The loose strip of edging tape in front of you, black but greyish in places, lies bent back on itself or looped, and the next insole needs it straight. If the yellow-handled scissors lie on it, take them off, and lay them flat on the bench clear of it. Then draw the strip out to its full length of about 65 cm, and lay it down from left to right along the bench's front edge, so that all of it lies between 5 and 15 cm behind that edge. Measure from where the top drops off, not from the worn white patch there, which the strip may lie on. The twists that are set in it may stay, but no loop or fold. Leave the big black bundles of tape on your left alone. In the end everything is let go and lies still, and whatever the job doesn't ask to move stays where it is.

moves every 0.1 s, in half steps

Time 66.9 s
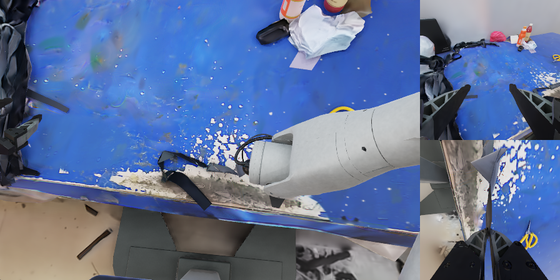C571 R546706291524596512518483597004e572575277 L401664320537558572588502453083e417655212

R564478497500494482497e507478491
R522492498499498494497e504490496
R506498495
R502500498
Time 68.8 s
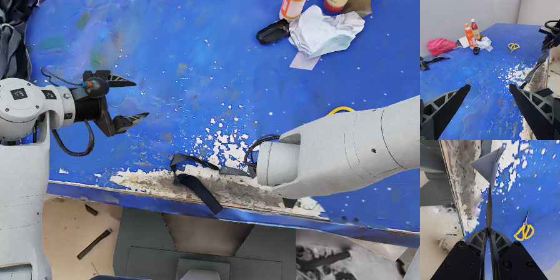C571 R551704290528595512516483597004e573573276 L464676330570562535538509408083e416655230

L639538467503550514500e497492549
L630544454504550516500e495490547
L617550443504552518500e495490547
L600558433504550520500e497488547
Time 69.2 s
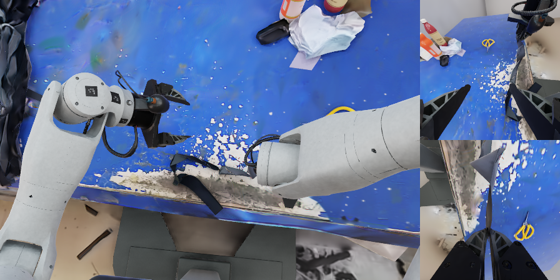C571 R551704290528595512516483597004e573573276 L487685321572569513506513401083e415654239

L585562427504550520500e496486543
L566566421502548520500e496486543
L546568423502546522500e494484539
L528570421502544522500e494484537
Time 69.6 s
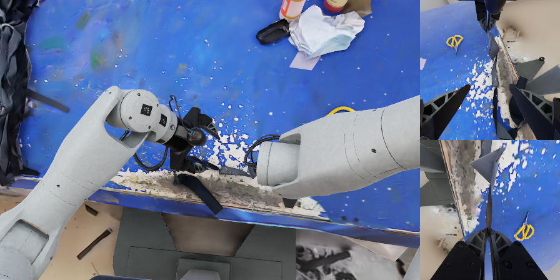C571 R551704290528595512516483597004e573573276 L503700302560579488465512407083e415651248

L512570424502540522500e493484533
L499568430502538520500e493484529
L487564437502536518500e495484527
L478558444502530518500e494486523
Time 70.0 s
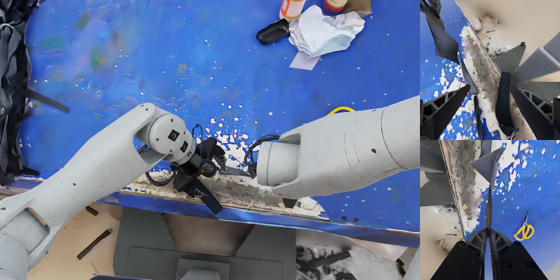C571 R551704290528595512516483597004e573573276 L503713289545586476443508418083e414648253

L473552451502526516500e494486521
L474544461501522514500e496488519
L473534473501518512500e497490514
L480524480501514508500e499494510
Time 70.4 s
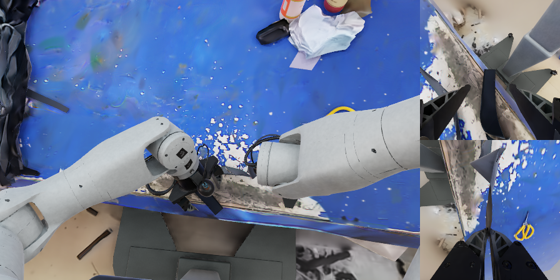C571 R551704290528595512516483597004e573573276 L498722280532590470429502429083e413646256

L487514489501506506500e499496506
L494506497e500498504
L496502502
hold
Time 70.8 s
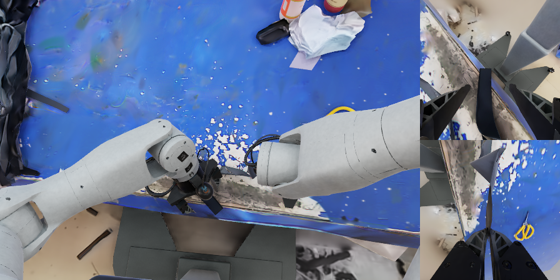C571 R551704290528595512516483597004e573573276 L496724278529591469428500431083e413645257

hold
hold
L500504502500500500471
L502506502500502500471
L504506502500502500484
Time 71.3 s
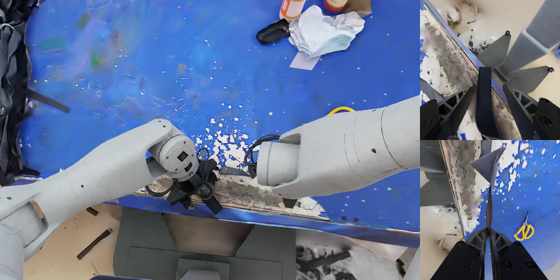C571 R551704290528595512516483597004e573573276 L496724278529591469427500431056e413645257

L506506501
L506506501e500488518
L506504499e498486520
L499506506
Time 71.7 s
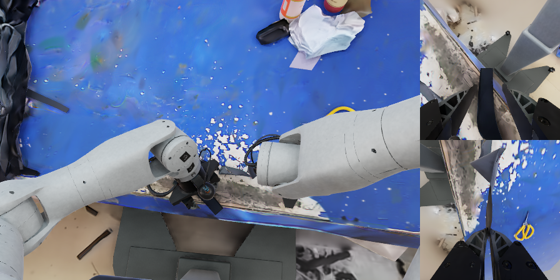C571 R551704290528595512516483597004e573573276 L497726279529591469427500432055e413644259

L500508504
L504506500
L506504497
L506506497
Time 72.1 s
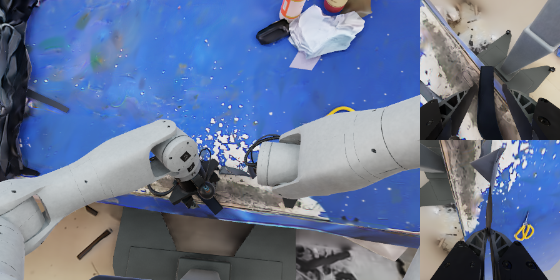C571 R551704290528595512516483597004e573573276 L497727279529591470427500431055e414644260

L506506495e501492512
L506506495e501492514
L500508502
L500506500
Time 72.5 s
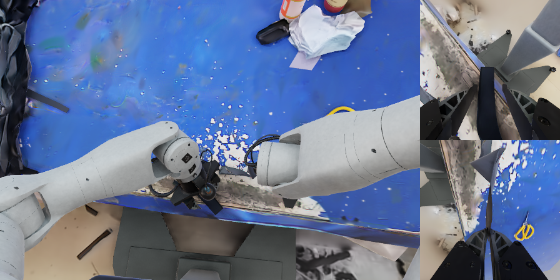C571 R551704290528595512516483597004e573573276 L498728279529591469427500431055e414643261

L502506498
L504508498
L500500500
L500500500
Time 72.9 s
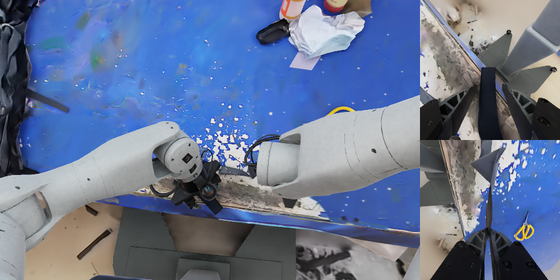C571 R551704290528595512516483597004e573573276 L498729279529591469427500432054e414643261

hold
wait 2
L500502498500500500460
L500502498500500500460
L500502498500500500460
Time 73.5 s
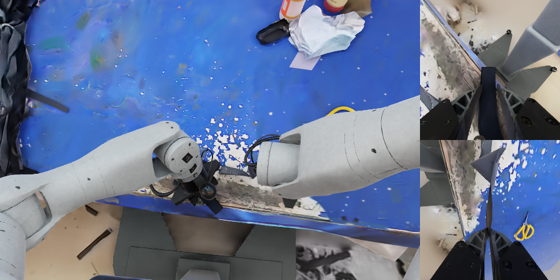C571 R551704290528595512516483597004e573573276 L498729279529591470427500432033e414643261

L500502498500500500468
L500502498500500500468
L500502498500500500468
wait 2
L496474500500504500490
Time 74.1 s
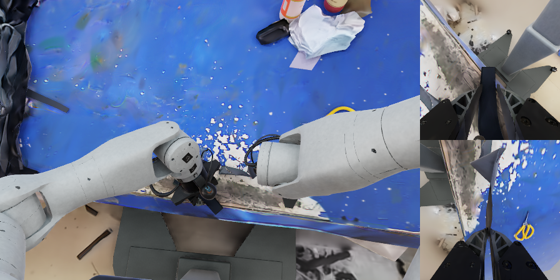C571 R551704290528595512516483597004e573573276 L498729279529591470427500432033e414643261

L492446501500508502490
L487426511502520500490
L482418518504530498490
L478426522504534498490e487448550
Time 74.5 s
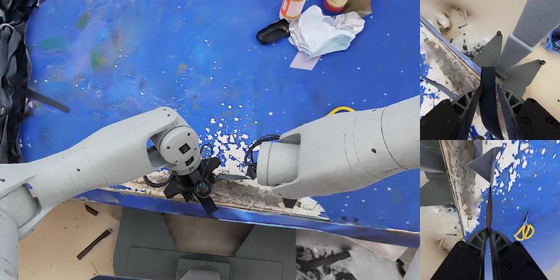C571 R551704290528595512516483597004e573573276 L495716278523591465418499443033e412639265

L478434522502536498490e494444555
L471440527502538502490
L474444525502538500490
L478454520506538497490
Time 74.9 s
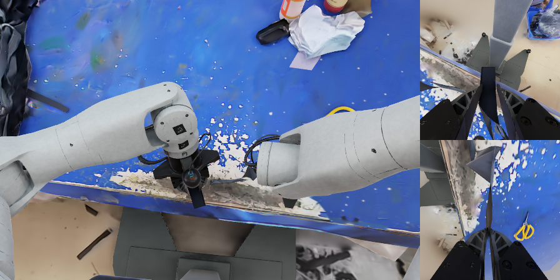C571 R551704290528595512516483597004e573573276 L489703281512591459404500471033e411629274

L476464519508536497490e496446537
L475476515508534499490e494442537
L470482525512532501490
L482486516508524499490
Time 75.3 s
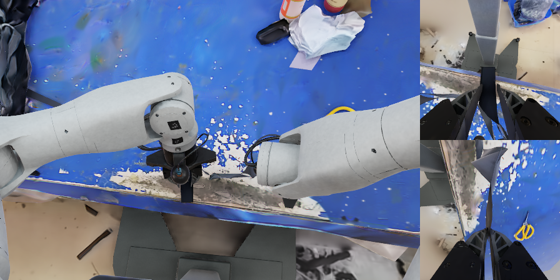C571 R551704290528595512516483597004e573573276 L484699284503592462400501494033e411621280

L479488512508522499490e494462517
L475488511508528499490e492452521
L477486514508524499490
L481486514508522497490
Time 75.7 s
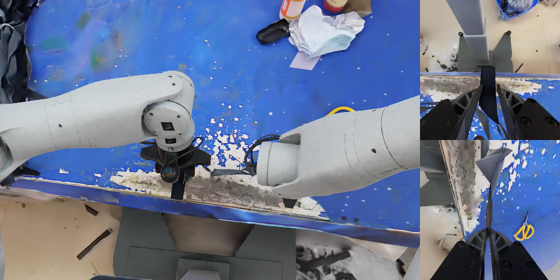C571 R551704290528595512516483597004e573573276 L480698286498594466401502512033e410615283

L479488512508528497490
L481490510506522499490e498454518
L481490510506522499490e500446520
L474486519510528501490
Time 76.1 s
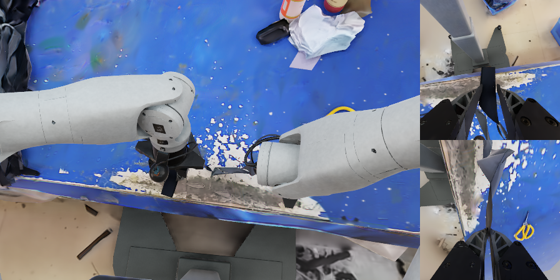C571 R551704290528595512516483597004e573573276 L476697287493595470404502527033e409609284

L479488514508524499490
L479492512504522500490
L475494515504524500490e499458510
L475496515502524500490e501450512
